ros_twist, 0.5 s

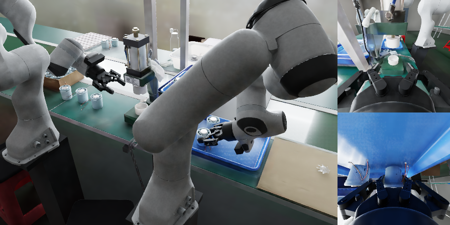R 312 -291 30, 1 84 -53, -100 1 0, 51. L 339 156 126, 0 -93 -37, -100 0 0, 80. Camera -515 -587 744, 72 40 -57, 48 -88 -1

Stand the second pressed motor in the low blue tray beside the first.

right_twist: {linear: {x: -0.002, y: -0.007, z: 0.022}, angular: {x: -0.01, y: 0.00, z: 0.00}}
right_gripper: {position: 0.080}
left_twist: {linear: {x: 0.000, y: 0.000, z: 0.000}, angular: {x: 0.00, y: 0.00, z: 0.00}}
left_gripper: {position: 0.080}
